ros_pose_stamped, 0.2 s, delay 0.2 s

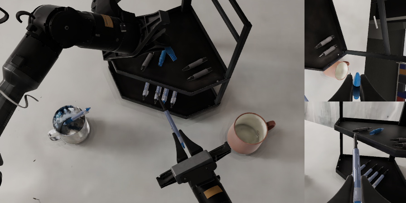R 257 -60 171, 84 51 -18, 54 -84 11, 10. L 383 -4 347, 33 -70 -63, 9 -64 76, 11. Camera 3 -32 980, 38 5 -92, 12 -99 0
right_pose: {position: {x: 0.2567, y: -0.0602, z: 0.1708}, orientation: {x: -0.727, y: -0.251, z: -0.624, w: 0.137}}
right_gripper: {position: 0.0101}
left_pose: {position: {x: 0.3829, y: -0.0044, z: 0.3472}, orientation: {x: 0.895, y: 0.112, z: 0.136, w: 0.410}}
left_gripper: {position: 0.0108}

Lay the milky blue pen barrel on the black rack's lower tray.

right_pose: {position: {x: 0.2792, y: -0.0542, z: 0.1139}, orientation: {x: -0.796, y: -0.177, z: -0.574, w: 0.074}}
right_gripper: {position: 0.0000}
left_pose: {position: {x: 0.4033, y: -0.0297, z: 0.3081}, orientation: {x: 0.892, y: 0.223, z: 0.088, w: 0.383}}
left_gripper: {position: 0.0000}
